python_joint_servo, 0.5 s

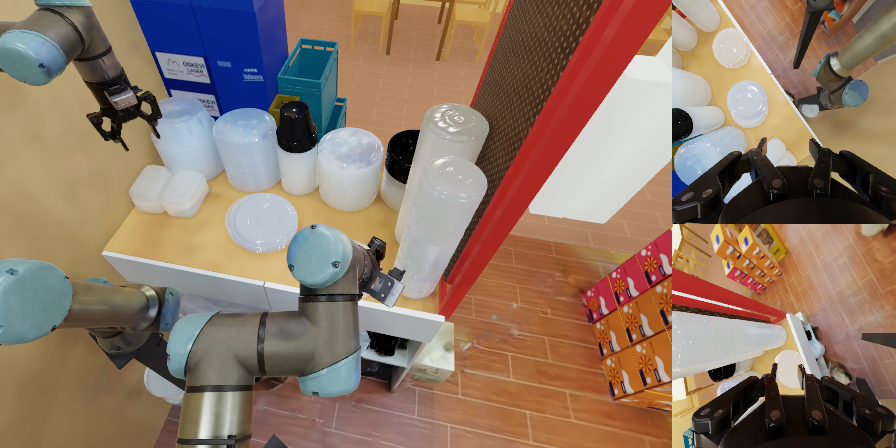R joints -50 -55 -114 -77 71 -57, 399 -255 403, 50 0 -87, -86 -6 -50, 35. L joints -54 -68 -84 -117 90 -45, 314 366 480, 1 1 -100, -99 15 -1, 70. Camera 84 -403 1011, 49 37 -79, 62 -78 2
right.servo_j([-0.868, -0.966, -1.988, -1.344, 1.236, -0.991])
right.gripper.move(0.035)
left.servo_j([-0.943, -1.186, -1.474, -2.036, 1.565, -0.778])
left.gripper.move(0.070)

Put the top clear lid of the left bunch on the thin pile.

right.servo_j([-0.858, -0.970, -1.985, -1.351, 1.231, -1.021])
left.servo_j([-0.951, -1.199, -1.470, -2.040, 1.568, -0.818])
